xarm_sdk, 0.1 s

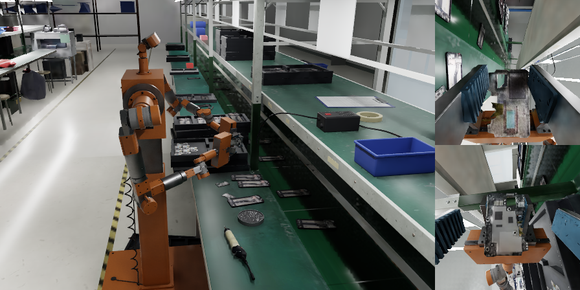R 429 111 232, 71 71 -1, -9 8 -99, 88. L 461 138 233, 43 -89 -11, 8 -8 99, 40. Camera 93 -1707 899, 13 93 -34, 99 -13 0
right.set_servo_cartesian([428.8, 110.9, 232.1, -90.4, 7.1, -45.1])
right.set_gripper_position(850)
left.set_servo_cartesian([460.8, 138.0, 232.9, 96.1, 1.9, 26.1])
left.set_gripper_position(387)

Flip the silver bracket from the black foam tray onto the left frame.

right.set_servo_cartesian([430.9, 113.9, 233.6, -90.4, 6.7, -45.1])
left.set_servo_cartesian([462.9, 139.4, 232.4, 96.1, 1.9, 26.3])
left.set_gripper_position(0)
